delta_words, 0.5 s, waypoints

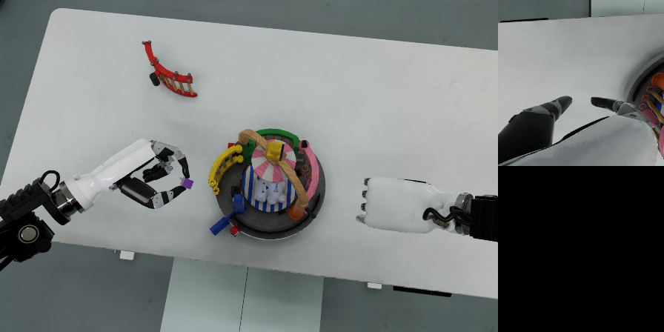R 224 665 102, 8 99 -8, -98 9 16, 22, tips -25 136 200, -32 176 214, -39 127 163, -60 130 156, -82 134 150. L -111 588 153, 93 20 -30, 34 -20 92, 13, tips 28 118 189, 30 169 199, 37 127 148, 58 132 142, 80 136 135. Camera 773, -1 96 29, 100 1 0

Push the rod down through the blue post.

R right 0 tipaway 0 open 3i500500500m500500500l500500500 L right 59 up 51 away 15 tipnear 9 ccw 8 tipright 14 close 13t500500500m500500500
